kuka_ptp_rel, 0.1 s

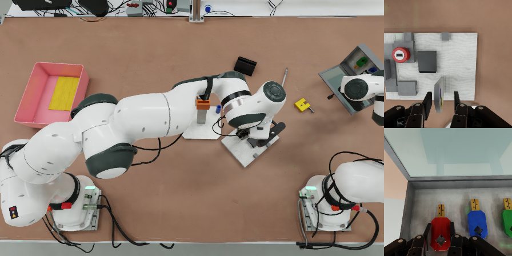R joints -3 -13 -14 -159 -108 139 -40, 425 -757 200, 40 -74 -54, 88 48 1, 30. L joints -72 50 -2 -66 3 115 67, 232 -194 122, 1 1 -100, -63 77 1, 36. Camera -96 30 1036, 36 0 -93, 0 -100 0

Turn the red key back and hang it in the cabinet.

R: PTP_REL {A1 -0.08, A2 0.29, A3 -0.16, A4 0.25, A5 -0.30, A6 0.12, A7 0.15}
R: GRIP(0.4)
L: PTP_REL {A1 -0.01, A2 0.21, A3 0.00, A4 -0.03, A5 0.01, A6 0.25, A7 -0.02}
L: GRIP(35.8)
